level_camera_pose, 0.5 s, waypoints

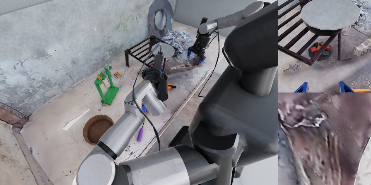R 458 703 822, 0 100 0, 52 0 -86, 100. L 93 470 483, 21 37 90, 97 1 -22, 32. Camera 750, 0 82 57, 100 0 0
R614676456500600500552500414100 L523618371521537590597501478032

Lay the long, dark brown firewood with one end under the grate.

R615683455500600500552500414100 L523618371521537590597501478033
